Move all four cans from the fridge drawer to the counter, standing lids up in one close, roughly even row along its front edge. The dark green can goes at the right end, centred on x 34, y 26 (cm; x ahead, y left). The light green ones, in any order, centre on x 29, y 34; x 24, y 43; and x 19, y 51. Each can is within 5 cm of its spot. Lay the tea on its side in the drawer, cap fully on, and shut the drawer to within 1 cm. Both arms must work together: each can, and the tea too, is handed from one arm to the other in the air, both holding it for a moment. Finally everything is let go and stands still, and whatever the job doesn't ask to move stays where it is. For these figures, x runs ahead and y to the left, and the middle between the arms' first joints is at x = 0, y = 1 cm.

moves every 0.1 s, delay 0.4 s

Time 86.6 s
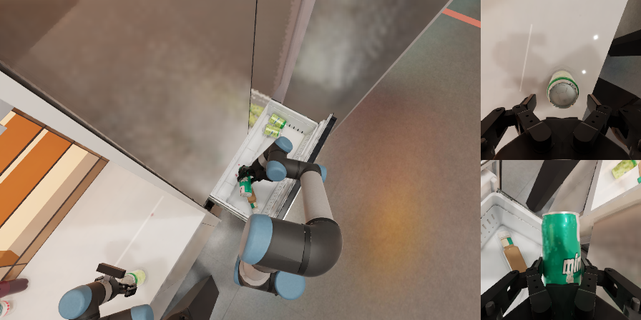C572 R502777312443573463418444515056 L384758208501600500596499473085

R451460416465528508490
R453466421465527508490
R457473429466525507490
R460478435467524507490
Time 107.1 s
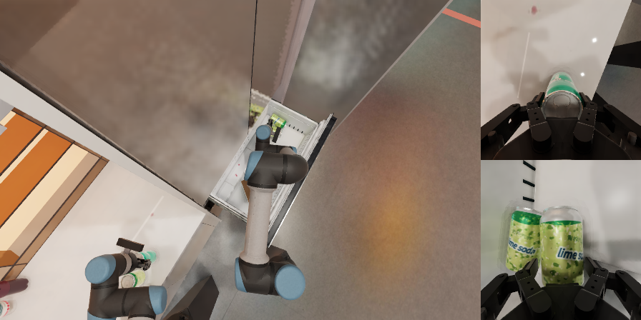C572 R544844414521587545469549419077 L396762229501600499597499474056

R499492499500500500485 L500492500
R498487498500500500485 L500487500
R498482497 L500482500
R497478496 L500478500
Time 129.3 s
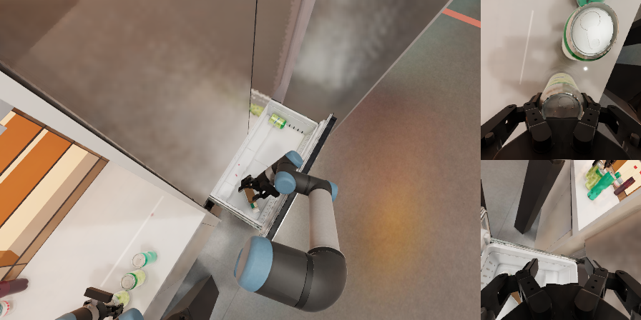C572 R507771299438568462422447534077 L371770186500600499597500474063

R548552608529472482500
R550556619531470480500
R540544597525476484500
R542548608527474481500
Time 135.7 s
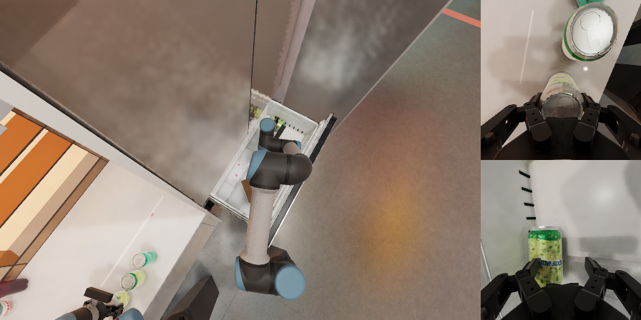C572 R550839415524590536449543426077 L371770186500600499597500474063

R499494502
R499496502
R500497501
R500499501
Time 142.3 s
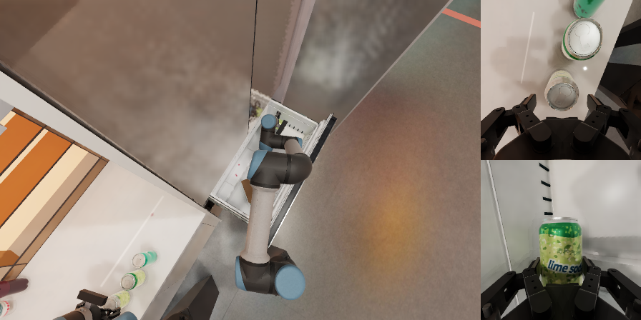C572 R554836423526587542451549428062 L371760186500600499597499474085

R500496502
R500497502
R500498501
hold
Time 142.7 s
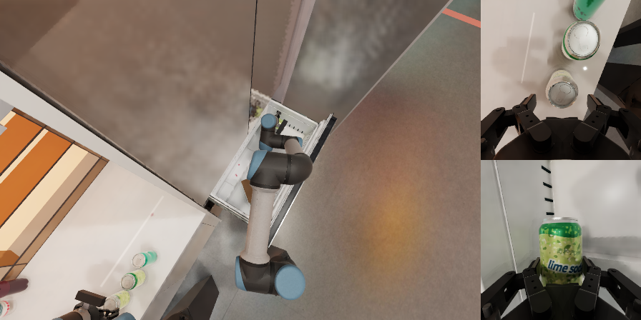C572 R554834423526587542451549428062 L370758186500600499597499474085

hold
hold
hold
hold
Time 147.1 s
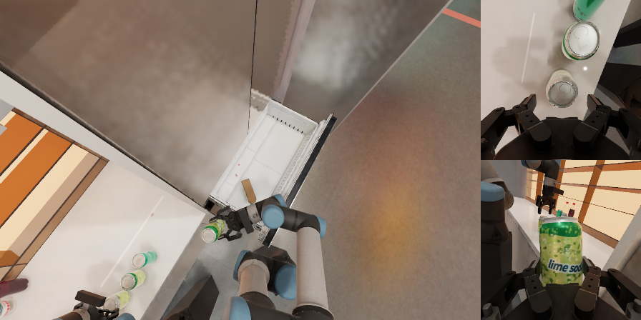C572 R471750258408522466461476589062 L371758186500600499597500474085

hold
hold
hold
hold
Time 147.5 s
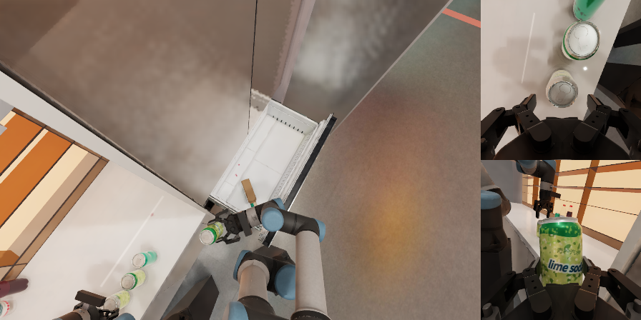C572 R469749256407520468464479591062 L371758186500600499597500474085

L500499504
L503498514502503500500
L507495530503507501500
L514490550506512502500
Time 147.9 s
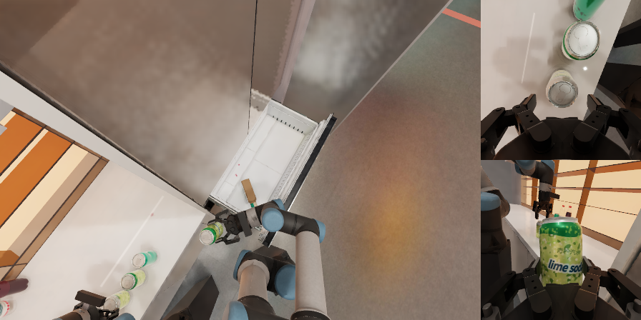C572 R469749256407519468465480591062 L371758186500600499597500474085

L524485570509517503500
L537481587511522503500
L552476600514526503500
L570472608516530501500
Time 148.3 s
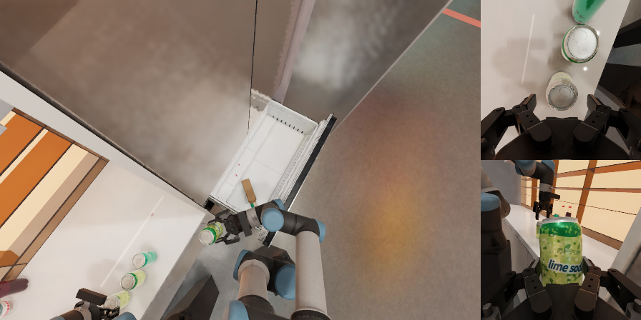C572 R469749256407519468465481592062 L371758189500600500596500472085

L559477585513524501500
L574475585513526499500
L590472582514527498500
L575477564511522498500
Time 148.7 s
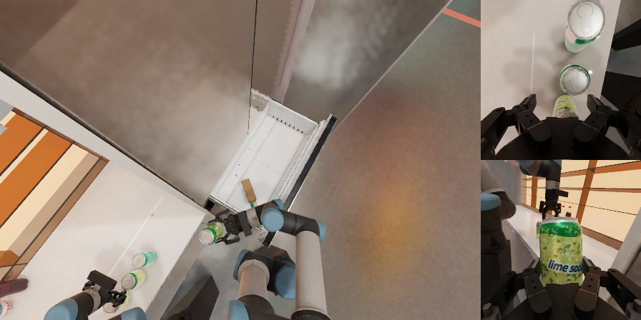C572 R469749256407519468465480592062 L379754208498600508590505456085

L592473564513525496500
L607470559513527495500
L588475545511522495500
L602473541511524494500
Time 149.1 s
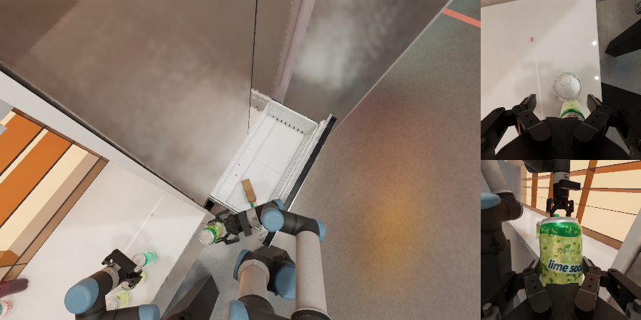C572 R469749256407519468465480592062 L395749229501598519578511439085

L611471533511525493500
L620469526511526492500
L622468518510526491500
L613470509509524491500
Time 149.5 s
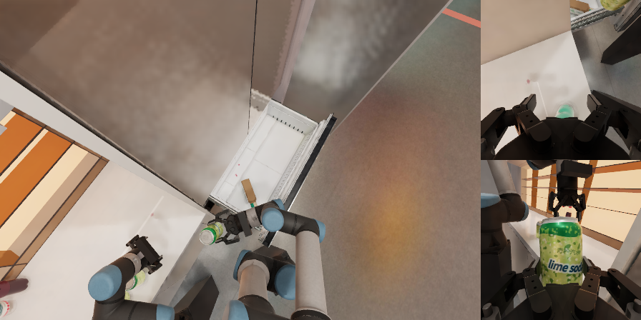C572 R469749256407519468465480591062 L417743243509596527565515425085

L596474502507520492500
L572480499505515493500
L547486498503510495500
L528491499502506497500
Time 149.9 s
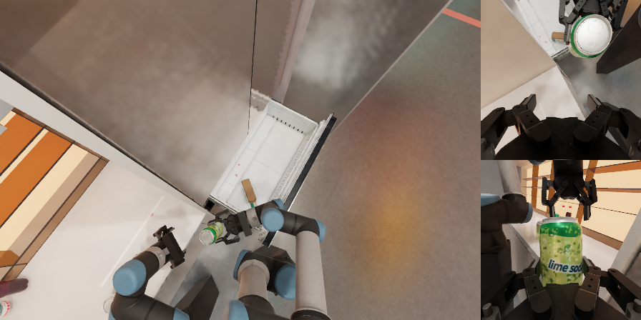C572 R469749256407519468465480591062 L444737250521592532549519415085

L515494499501503498500
L508496500
L505496500
L504497501
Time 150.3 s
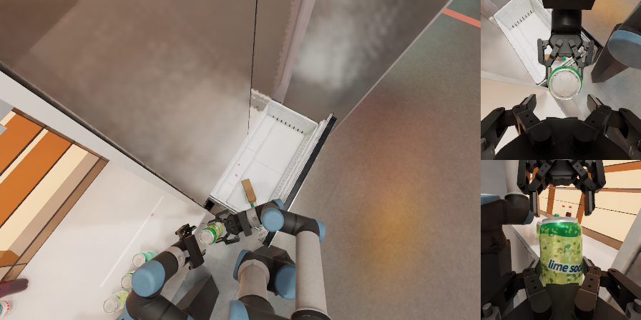C572 R469749256407519468465480591062 L463732250530590533538520410085

L503497501
L502498501
hold
hold
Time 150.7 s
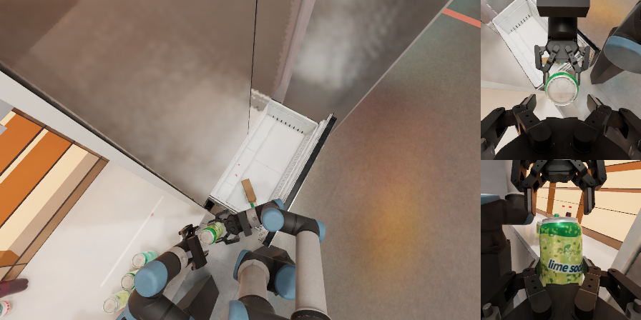C572 R469749256407519468465480591062 L465732250532589532536520409085

hold
hold
hold
L504511505
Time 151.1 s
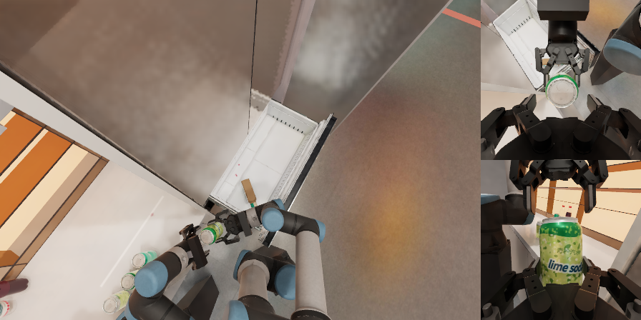C572 R469749256407519468465480591062 L466731250532589533536520409085

L513532513499501501500
L517543516
L515539513
L510529509
L505518504
L502510501
L500506500
L499504499
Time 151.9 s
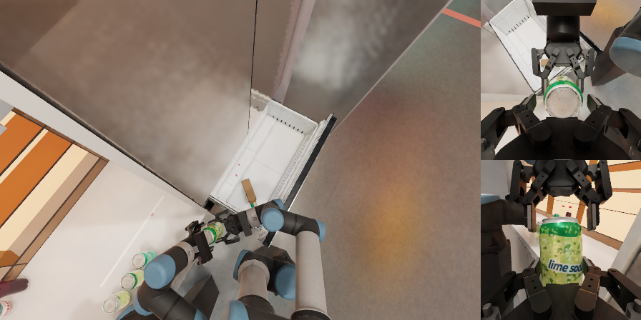C572 R469749256407519468465480591062 L469738254532589532536520409085

L499503499
L499502499
hold
hold
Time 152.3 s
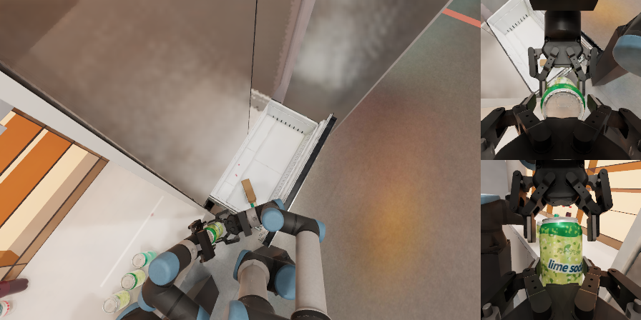C572 R469749256407519468465480591062 L470741254532589532535520409085

hold
hold
hold
L500499500500500501463
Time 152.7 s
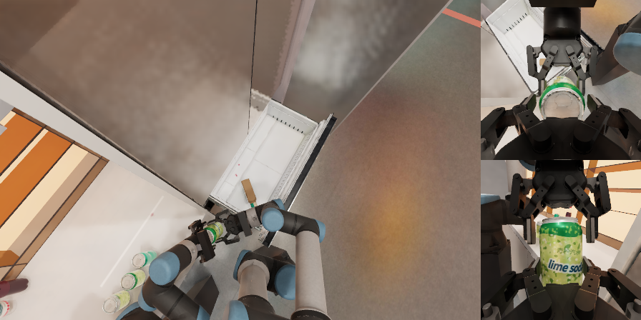C572 R469749256407519468465480591062 L470742254532589532535520409085

L500498500500500501463
L500498500500500501463
L500497501
L501497501500500500475
L501498501500500499485
L501498501500500499485
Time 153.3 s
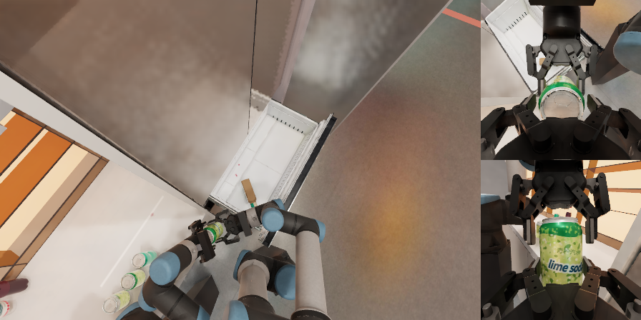C572 R469749256407519468465480591062 L470742254531590531535520409079

L501498501500500499485
hold
hold
hold
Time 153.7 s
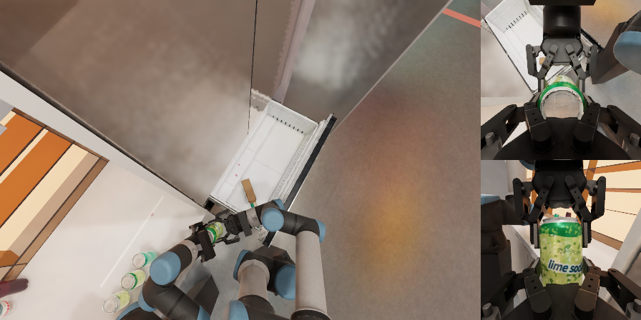C572 R469749256407519468465480592063 L470742254531590531535520408063

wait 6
R501500500501500499522
R501500501501500499522
R501500501501500499522
R502500501501500500522
R505500502501499500518
R508499503
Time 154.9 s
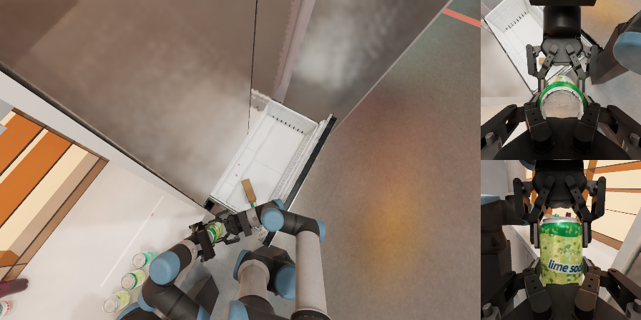C572 R469749256407519468465481592063 L470742254531590531535519408063

R511498504 L499502499
R512498504 L499502499
R512498504 L499502499
R512498504 L499502499
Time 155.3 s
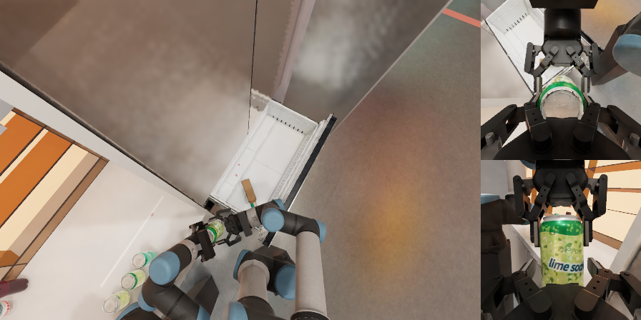C572 R470749256407519468465480591084 L470741254532589531535520409063

R511498504 L499502499
R510498503 L499502499
R508498503 L499502499
R508494503
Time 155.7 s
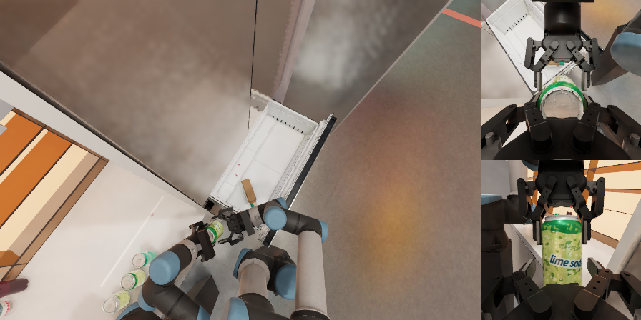C572 R472748257407519468464480591085 L470741254532589532535520409063

R508489503
R509485503
R507487502
R506490502
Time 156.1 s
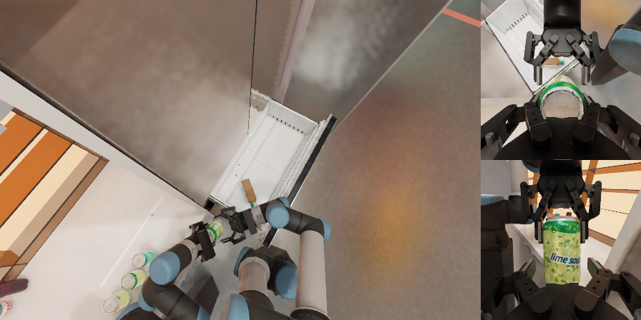C572 R475748258407520468464480591085 L470741254532590531535520409063

R504494501
R502497501
R501498501
hold
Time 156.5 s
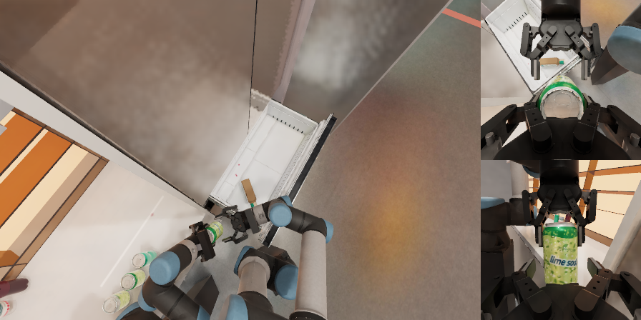C572 R476745258407519468464480591085 L470742254531590531535520409063

hold
hold
hold
hold
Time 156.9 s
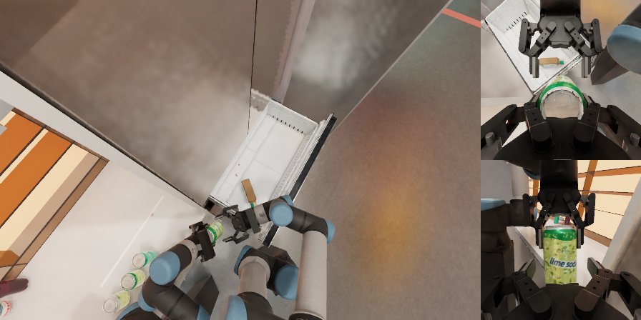C572 R477744258407519468464480591085 L470742254531590531535520409063

hold
L497499501
L487498504500498501490
L471495508499495503490
L451492512499491504490
L430488514498487506490
L409484512497484507490
L389480507496481508490
L372476498494478509490
L397480495495483507490
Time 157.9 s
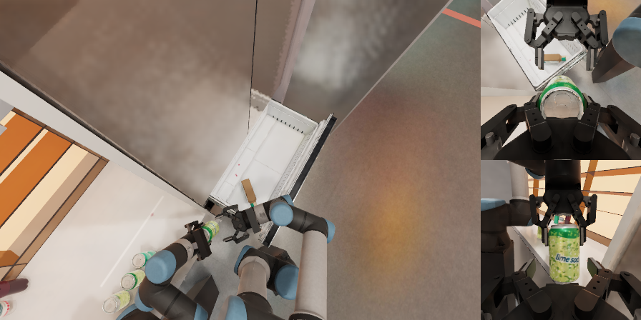C572 R477744259407519468464480591085 L464741256529591532538519410063

L388478484494481507490
L381475470493479507490
L404480473494483505490
L393476458493481506490
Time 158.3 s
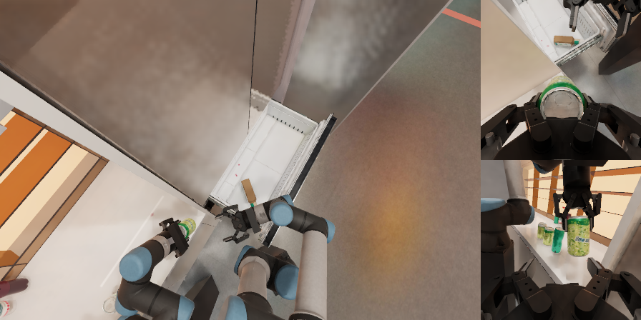C572 R477744259407519468464480591085 L440737258518593532550519415063

L387473441491479505490
L410477449493483504490
L404473432491480503490
L404471416490478503490
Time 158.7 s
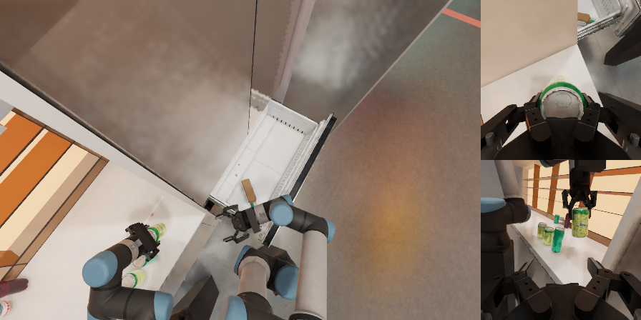C572 R477744259407519468464480591085 L413732253508596529562518423063

L425476429492482502490
L425473413491480501490
L431470400490479500490
L436467385490478499490
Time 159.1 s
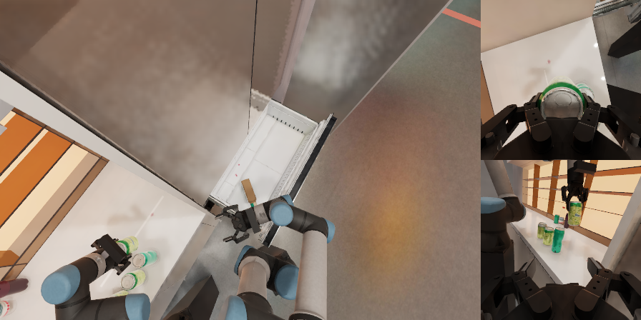C572 R477744259407519468464480591085 L389727239500597522572515433063

L452473406492482499490
L462473401492482498490
L472473401492483497490
L480473398492482497490
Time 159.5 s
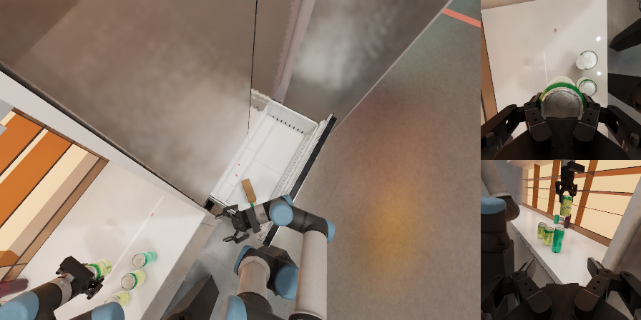C572 R477744259407519468464480591085 L371721219496599514583511445063

L488473401493483496490
L495476411494485496490
L500479427495487497490
L502484446497491497490
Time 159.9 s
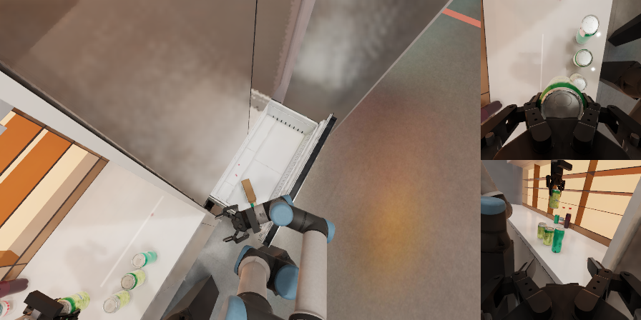C572 R477744259407519468464480591085 L360714194497600506591506458063

L502489465498494498490
L501493480499497499490
L500496490
L500498495
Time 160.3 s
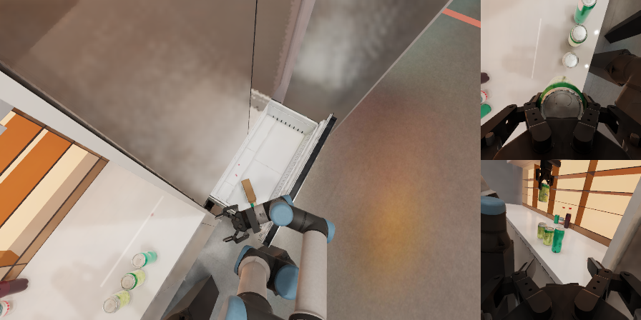C572 R477744259407519468464480591085 L358709173499600501595501470063

L500498498
L500498499
hold
hold
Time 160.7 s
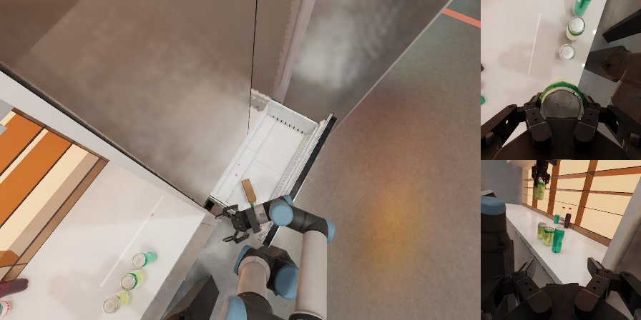C572 R477744259407519468464480591085 L359707166501600499596499473063

hold
hold
hold
hold
L498506501
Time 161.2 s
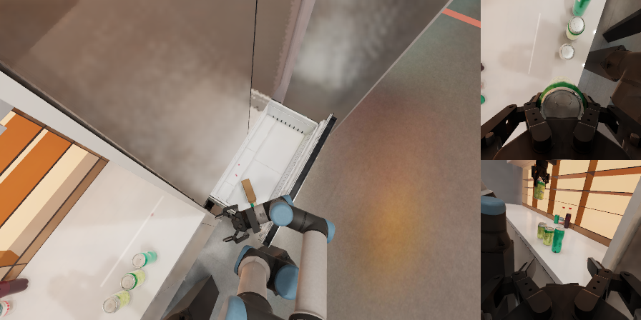C572 R477744259407519468464480591085 L359706166501600499596499473063

L494520504
L488542508
L483568511
L482592513
L485612511
L492624506
L501628500
L510624494
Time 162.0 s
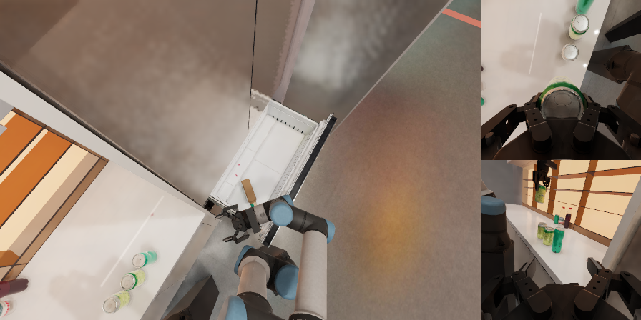C572 R477744259407519468464480591085 L356714168500600500596500473062

L517613489
L520595486
L519571487
L515547490
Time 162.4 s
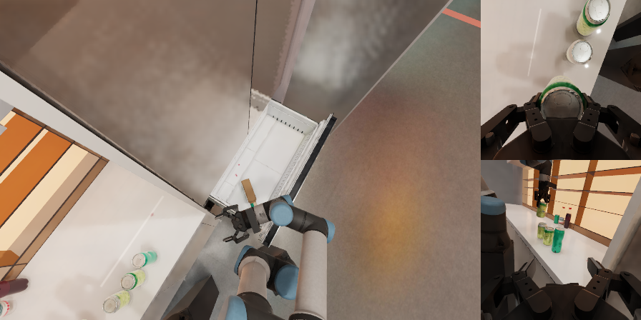C572 R477744259407519468464480591085 L353742170500600500596500473063

L510528493
L506516496
L504509498
L503506499
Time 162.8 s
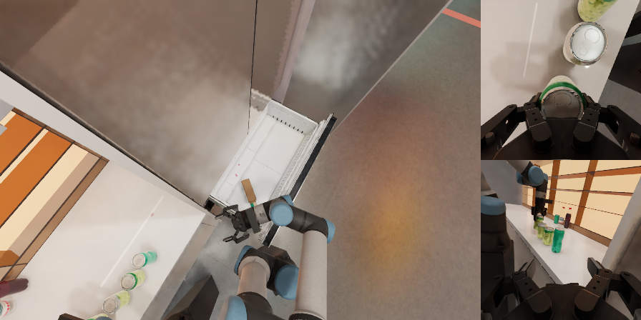C572 R477744259407519468464480591085 L356765167500600500596500473063

L502504499
L502503499
L502502499
hold
